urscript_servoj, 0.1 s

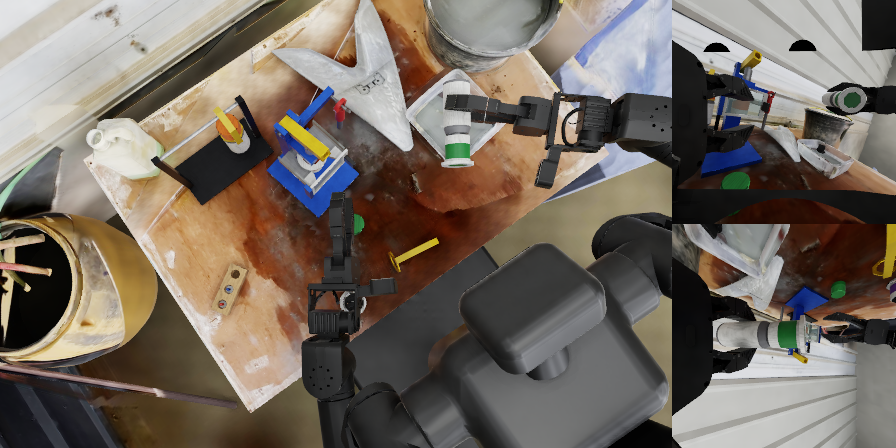R joints 54 -56 -38 -135 38 -24 8, 387 -201 246, 72 66 -21, 7 24 97, 50. L joints 33 29 -8 -136 -57 -7 -11, 371 62 153, 82 -56 -7, -20 -18 -96, 51. Camera 226 175 1210, 10 -7 -99, -57 -82 0
servoj([0.9476, -0.9813, -0.6695, -2.3545, 0.6673, -0.4115, 0.1368]) # right
rq_move(137) # right
servoj([0.5676, 0.5063, -0.1314, -2.3779, -1.0011, -0.1167, -0.1854]) # left
rq_move(135) # left

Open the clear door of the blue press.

servoj([1.0014, -0.9327, -0.7370, -2.3471, 0.4909, -0.4417, 0.2201]) # right
rq_move(238) # right
servoj([0.5260, 0.4965, -0.1895, -2.3834, -1.1773, -0.1096, -0.1666]) # left
rq_move(137) # left
